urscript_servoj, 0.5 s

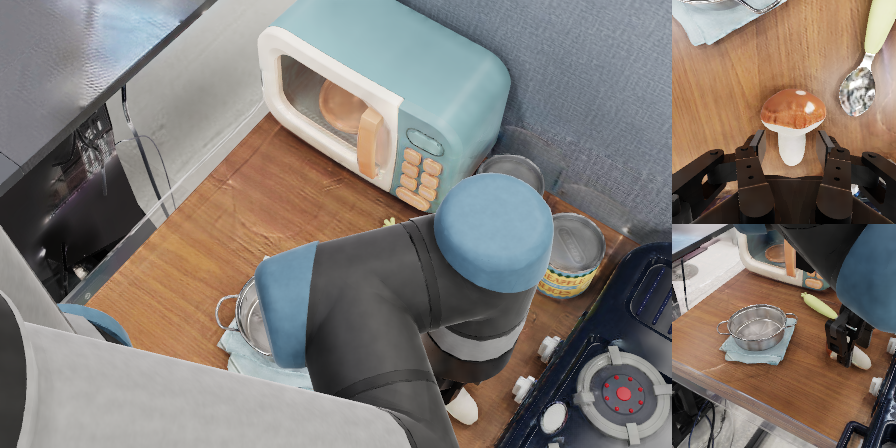R joints -218 -92 147 -145 -90 -117, 328 -89 32, 0 -1 -100, 98 -20 0, 46. Camera 19 -185 847, 41 30 -86, 59 -81 0
servoj([-3.8087, -1.6122, 2.5592, -2.5252, -1.5731, -2.0339])
rq_move(117)

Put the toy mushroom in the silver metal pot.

servoj([-3.8100, -1.5933, 2.5620, -2.5437, -1.5750, -2.0351])
